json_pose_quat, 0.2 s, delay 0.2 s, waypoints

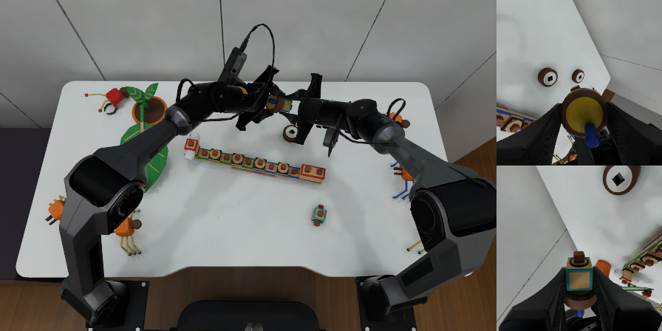R 437 -114 174, 55 56 -62, -82 26 -50, 31. L 441 -77 186, 34 -65 -68, 53 -47 71, 52. Camera -1 -1 854, 38 -1 -93, -2 -100 1
{"right": {"position": [0.437, -0.114, 0.174], "rotation": [0.437, -0.609, 0.661, 0.022], "gripper": 0.031}, "left": {"position": [0.441, -0.077, 0.186], "rotation": [0.396, 0.857, 0.328, 0.044], "gripper": 0.052}}

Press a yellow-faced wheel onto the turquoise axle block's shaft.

{"right": {"position": [0.436, -0.115, 0.174], "rotation": [0.437, -0.607, 0.663, 0.024], "gripper": 0.000}, "left": {"position": [0.441, -0.078, 0.186], "rotation": [0.393, 0.858, 0.329, 0.039], "gripper": 0.067}}
